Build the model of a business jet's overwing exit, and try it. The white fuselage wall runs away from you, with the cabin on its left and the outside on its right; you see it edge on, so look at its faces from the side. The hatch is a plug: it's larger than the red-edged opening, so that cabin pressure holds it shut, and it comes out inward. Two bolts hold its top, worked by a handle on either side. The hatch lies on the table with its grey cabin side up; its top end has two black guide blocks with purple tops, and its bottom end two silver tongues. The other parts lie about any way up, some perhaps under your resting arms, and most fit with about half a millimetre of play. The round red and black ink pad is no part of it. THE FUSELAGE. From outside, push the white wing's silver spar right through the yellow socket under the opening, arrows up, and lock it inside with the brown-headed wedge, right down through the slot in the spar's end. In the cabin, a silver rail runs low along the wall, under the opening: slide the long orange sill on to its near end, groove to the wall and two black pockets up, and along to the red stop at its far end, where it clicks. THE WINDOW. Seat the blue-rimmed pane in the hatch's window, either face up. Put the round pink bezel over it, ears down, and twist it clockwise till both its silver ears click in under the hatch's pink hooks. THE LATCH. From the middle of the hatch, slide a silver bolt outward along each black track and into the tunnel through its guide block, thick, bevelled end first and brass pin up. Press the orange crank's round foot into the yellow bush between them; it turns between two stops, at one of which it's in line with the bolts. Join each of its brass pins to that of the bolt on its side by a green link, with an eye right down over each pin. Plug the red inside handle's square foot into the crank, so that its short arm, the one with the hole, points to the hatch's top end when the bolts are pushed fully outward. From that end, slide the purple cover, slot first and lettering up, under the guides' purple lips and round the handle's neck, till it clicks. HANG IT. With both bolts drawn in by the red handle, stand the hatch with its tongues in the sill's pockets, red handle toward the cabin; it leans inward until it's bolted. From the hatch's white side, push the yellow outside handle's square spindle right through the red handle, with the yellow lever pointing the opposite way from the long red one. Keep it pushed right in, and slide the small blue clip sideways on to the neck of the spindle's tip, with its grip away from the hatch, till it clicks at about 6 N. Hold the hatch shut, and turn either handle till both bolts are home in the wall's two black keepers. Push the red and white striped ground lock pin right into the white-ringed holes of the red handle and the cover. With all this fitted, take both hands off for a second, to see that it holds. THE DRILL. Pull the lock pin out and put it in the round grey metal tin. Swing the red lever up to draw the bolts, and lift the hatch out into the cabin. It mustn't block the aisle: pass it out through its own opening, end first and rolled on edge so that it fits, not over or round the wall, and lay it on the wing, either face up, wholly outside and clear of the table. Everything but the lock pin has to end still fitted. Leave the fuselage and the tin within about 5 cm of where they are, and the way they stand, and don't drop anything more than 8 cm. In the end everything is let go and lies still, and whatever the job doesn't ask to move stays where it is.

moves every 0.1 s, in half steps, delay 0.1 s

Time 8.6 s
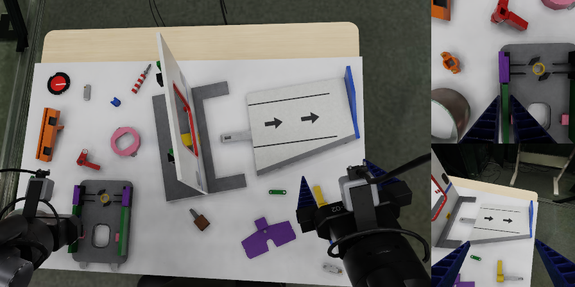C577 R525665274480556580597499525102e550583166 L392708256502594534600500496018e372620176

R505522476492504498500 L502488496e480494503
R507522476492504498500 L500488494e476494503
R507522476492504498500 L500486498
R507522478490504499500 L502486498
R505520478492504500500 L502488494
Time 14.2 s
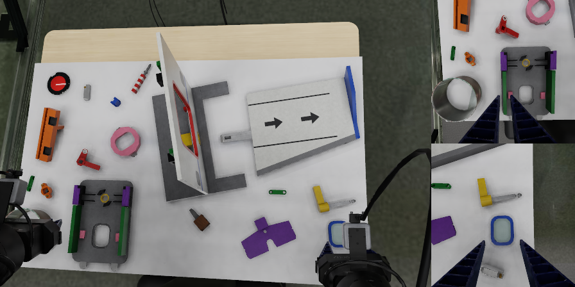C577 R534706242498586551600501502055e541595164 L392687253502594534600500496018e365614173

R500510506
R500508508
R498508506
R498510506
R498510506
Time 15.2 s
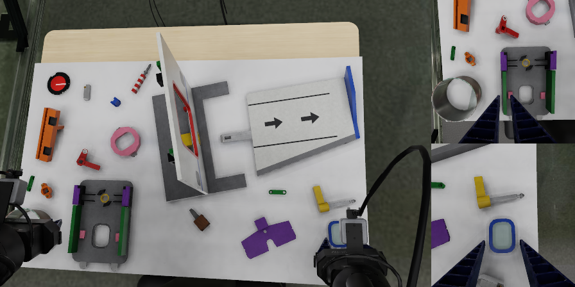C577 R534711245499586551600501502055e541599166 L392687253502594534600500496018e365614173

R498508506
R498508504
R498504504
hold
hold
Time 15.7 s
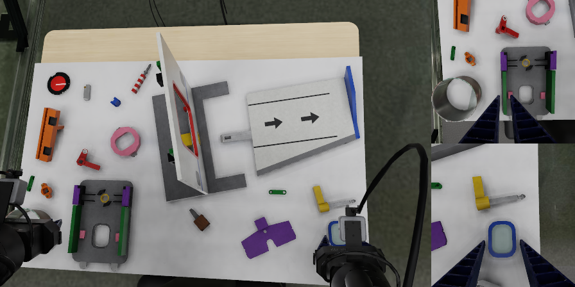C577 R534712245499586551600501502055e541600167 L392687253502594534600500496018e365614173

hold
R500500502500500500460
R500500502500500500460
R500500500500500500460
R500500500500500500460
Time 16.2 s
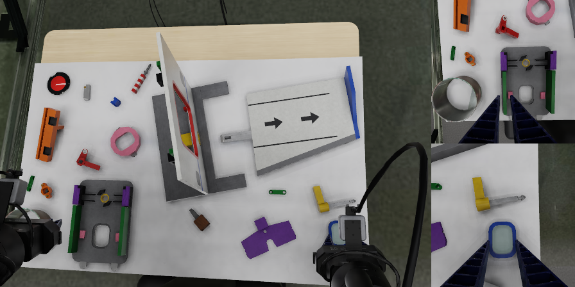C577 R534712246499586551600501502041e541601167 L392687253502594534600500496018e365614173

R500500500500502500460
R500500500500502500460
hold
hold
hold
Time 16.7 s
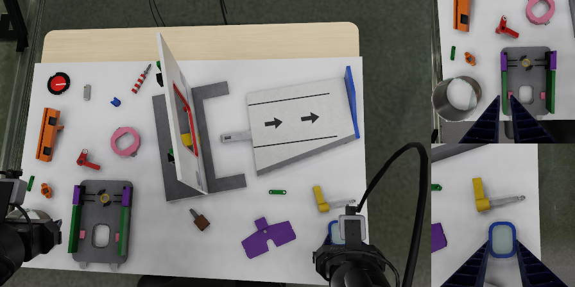C577 R534712246499586551600501501041e540600167 L392687253502594534600500496018e365614173

hold
R498470498
R498442498
R462446506500482500490
R428464508500468500490
R400482507500460500490
R392494507500456500490
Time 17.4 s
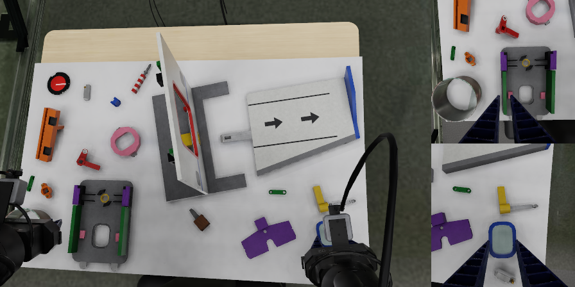C577 R525703246492587550599500515041e543596166 L392687253502594534600500496018e365614173

R386500508500456502490
R388500508500456502490
R388498508502454502490
R390498508502454500490
R390500506500456500490
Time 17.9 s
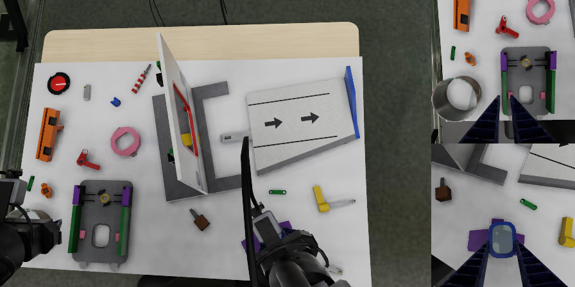C577 R497703247474587542585500552041e544603174 L392687253502594534600500496018e365614173

R386498508500456502490
R388498508500456502490
R388500508500456502490
R390500506500456500490
R390500506500456500490
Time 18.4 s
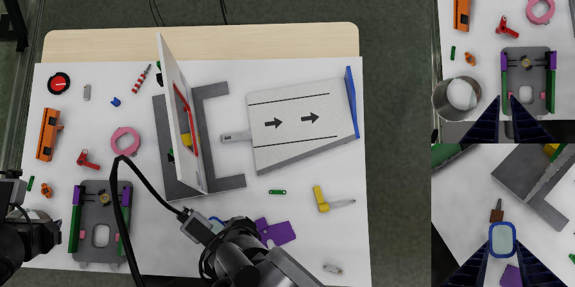C577 R469703248459587528558501581041e540615189 L392687253502594534600500496018e365614173

R390500506500456502490
R392502505502454500490
R398508505502456500490
R402512505500458500490
R446534505500476498490
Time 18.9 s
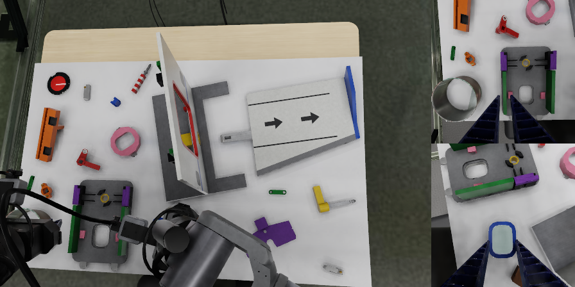C577 R444703248451586512526501597041e530626207 L392687253502594534600500496018e365614173

R482548505500494500490
R506544498
R500524498
R498510498
R500504500
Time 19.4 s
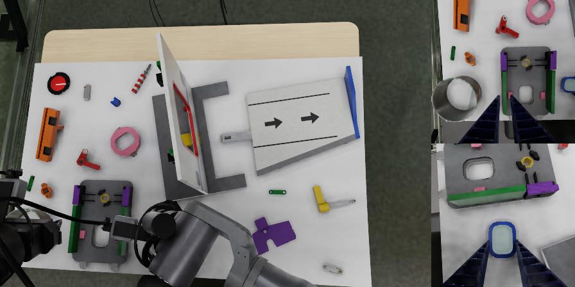C577 R437711249450587507516501599041e523629213 L392687253502594534600500496018e365614173

hold
hold
R500502500500500500514
R500502500500500500512
R500500500500500500511
hold
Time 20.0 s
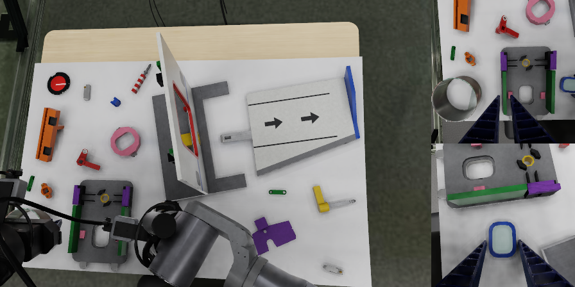C577 R437712249450587507516501599051e523629213 L392687253502594534600500496018e365614173

hold
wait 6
R512480499 L520504497498522502507
R524458497 L538508496496542504507
R528456491494510504500 L548508498496550504511
R521460485489520511500 L548508500496552504507
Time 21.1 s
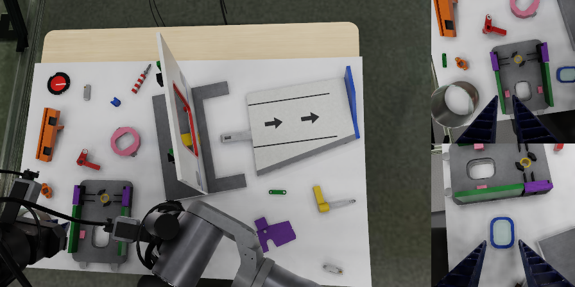C577 R440707248450586507517502599052e527627211 L397688252506595532597501477026e362615177

R525470477481534517500 L548508498496552504511
R527474475477544519500 L548508500496552504507
R541480474475548517500 L548508498496552504511
R551480475477548515500 L546508500498550504507
R573482474479552511500 L546508498496550504511
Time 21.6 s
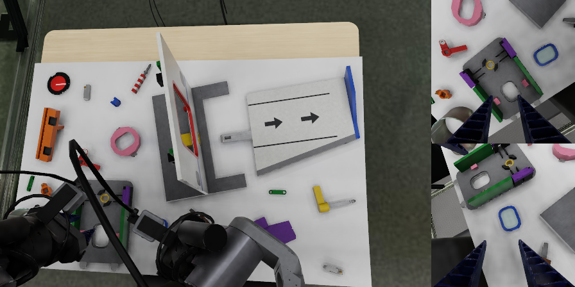C577 R447699243440580511547524585052e536621198 L408690251515596523576503435042e357620190

R583482472480552509500 L546508498496552504508
R596482495490546503505 L546508500498552504511
R599478521498542498505 L546510498498550504507
R599474547508534496500 L546508498496550504511
R597476559514528493500 L548508500496552504508
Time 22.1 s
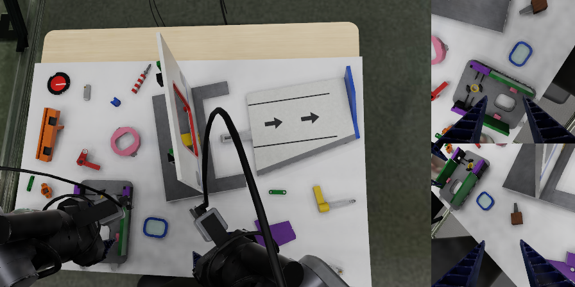C577 R469694243445578528576533556056e545608181 L419692250519597511539503408058e357624205

R597472563516526491500 L548508502498552504511
R599468559516526491500 L548508500496550504507
R599460555515524489500 L548508498496550504511
R601458551515522489500 L546508500498552506508
R599452549517520489500 L528504499498530504500
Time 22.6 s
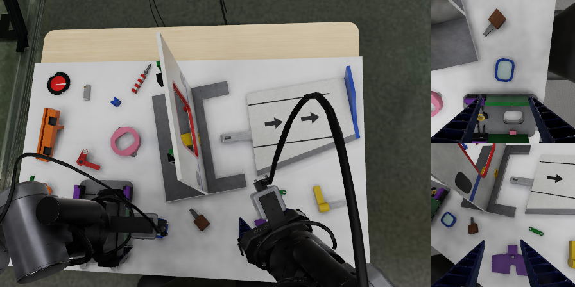C577 R493685258459576550589521541056e550597175 L431694250518598499493500400075e364628220

R598452545517520489500 L510500501500508500500
R596444541517520489500 Le493494518
R596438537517518487500 Le491492520
R594434535519516487500 L502500504
R592434535519514487500 L504500502
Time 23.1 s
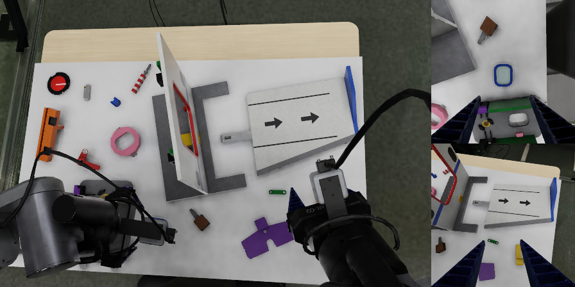C577 R517671269476570567596507527056e551587169 L433695250517599497485500401077e365628226

R557462519512508491500
R518488507
hold
hold
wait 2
L504522500500500500489
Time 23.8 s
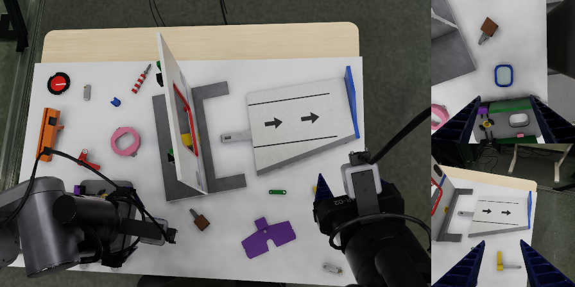C577 R527665273483566573597500522056e551583166 L433695250517599497485500401077e365628227

L506546500500500498489
L500536500500500500493
L498532496498500500487
L504534500500500500488
L502538498500498500493
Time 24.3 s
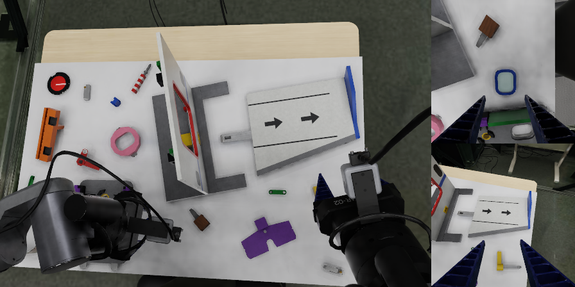C577 R527665273483566573597500522056e551583166 L435703251518598497485500401059e366628226

L502522496
L500518496
L502518498
L500518498
L500512498
